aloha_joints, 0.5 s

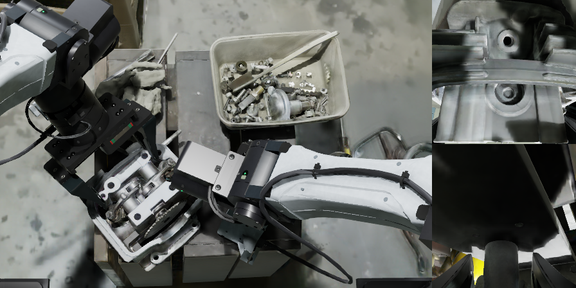R joints 66 101 54 -45 30 -87, 187 -96 20, 44 -24 -87, 45 89 -2, 45. L joints -30 95 62 -69 36 -71, 157 104 97, -44 -43 -79, 71 -71 0, 85. Camera -61 38 941, 29 -6 -95, -1 -100 5
[-0.525, 1.661, 1.085, -1.201, 0.636, -1.245, 0.87, 1.148, 1.770, 0.941, -0.789, 0.522, -1.514, 0.46]

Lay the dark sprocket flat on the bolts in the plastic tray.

[-0.524, 1.661, 1.085, -1.201, 0.636, -1.245, 0.78, 1.158, 1.693, 1.113, -1.120, 0.439, -1.455, 0.47]
